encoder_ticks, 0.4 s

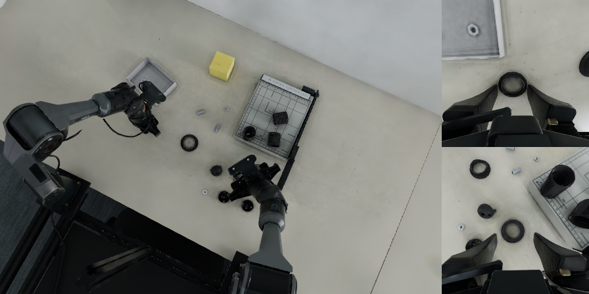R joints 13 93 -34 52 24 -92, 273 -172 46, 25 35 -90, 84 -54 2, 69. L joints -22 110 -55 0 41 0, 292 189 15, -1 1 -100, -35 -94 0, 56. Camera 130 -156 1101, 17 8 -98, 43 -90 0
2192,3101,1660,2636,2319,1000,69,1803,3294,1417,2046,2512,2052,56

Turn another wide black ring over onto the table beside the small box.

2227,3173,1662,2805,2266,845,70,1801,3274,1405,2051,2541,2047,56
